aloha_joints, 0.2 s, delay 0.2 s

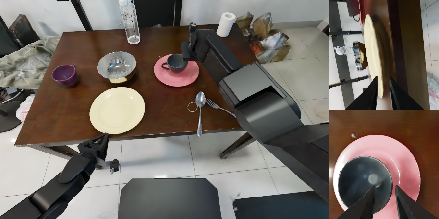R joints -47 2 31 -50 -31 -13 62, 751 -76 86, 44 19 -88, 15 -98 -14, 31. L joints -22 -43 -29 102 -59 10 -14, 400 246 24, 89 -29 -35, -33 10 -94, 18. Torso joints 60. Base. Camera 218 26 548, 50 0 -87, 0 -100 0
[-0.385, -0.755, -0.500, 1.773, -1.022, 0.167, -0.238, 0.18, -0.820, 0.036, 0.534, -0.873, -0.542, -0.228, 1.087, 0.31, 0.060, 0.000, 0.000, 0.000]

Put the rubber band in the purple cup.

[-0.454, -0.836, -0.465, 1.922, -0.962, 0.062, -0.303, 0.19, -0.776, 0.129, 0.505, -1.037, -0.584, -0.210, 1.198, 0.32, 0.060, 0.000, 0.000, 0.000]
